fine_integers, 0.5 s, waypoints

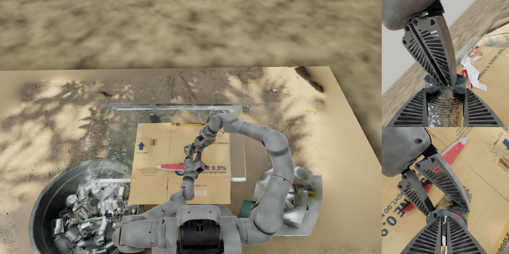R 551 -38 128, 4 27 -96, 78 59 20, 8. L 547 -14 111, 95 -19 -24, -31 -67 -67, 70. Camera -100 27 1377, 54 -1 -84, -2 -100 0
55083,-3767,12779,-13212,-27216,-4048,766,54688,-1375,11095,-19823,10383,-16740,7028

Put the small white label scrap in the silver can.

54997,-3778,12736,-13187,-27223,-4034,1512,54688,-1374,11095,-19829,10389,-16717,6181
